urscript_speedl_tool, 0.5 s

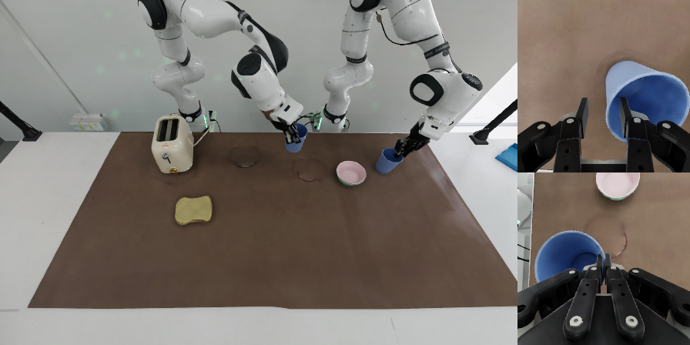R 146 577 566, 50 86 9, -2 12 -99, 5. L 610 701 604, -9 100 0, -97 -9 -21, 36. Camera 790, 1 81 59, 100 -1 0

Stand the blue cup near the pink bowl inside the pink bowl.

speedl(in_tool([0.000, 0.000, 0.000, 0.00, 0.00, 0.00]), a=5) # right
rq_move(254) # right
speedl(in_tool([0.000, 0.001, -0.005, 0.01, -0.01, 0.00]), a=5) # left
rq_move(255) # left
